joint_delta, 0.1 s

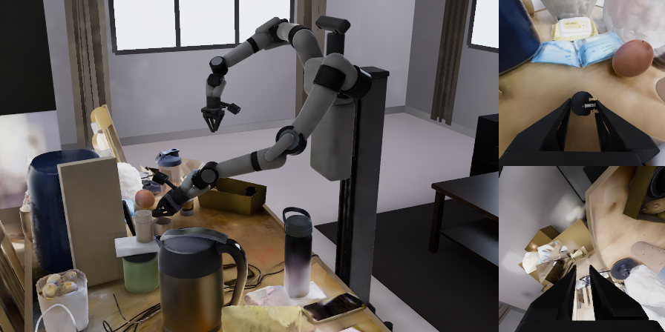R joints -64 92 -74 -104 -28 -40 -52, 306 -384 212, 0 1 -100, 66 75 1, 21. L joints -28 0 -38 -54 23 21 -3, 608 -39 43, 64 -43 -64, -55 -83 1, 38. Camera 913 1703 845, -32 -88 -34, -94 34 0

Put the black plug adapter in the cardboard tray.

R500500500500500500500499 L496583452349589571564462
